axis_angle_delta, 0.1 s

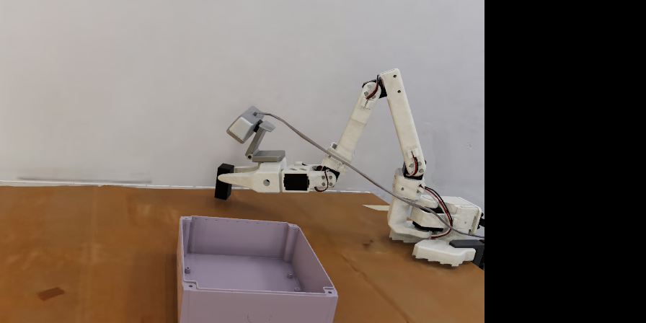R 244 -158 47, 84 -51 -21, 52 86 0, 24. Camera 445 503 274, -30 -91 -28, -95 27 14

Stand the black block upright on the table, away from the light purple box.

position: 0.0 -0.2 -1.0; rotation: -0.35 -0.88 -0.33 1.2; gripper: 0.0
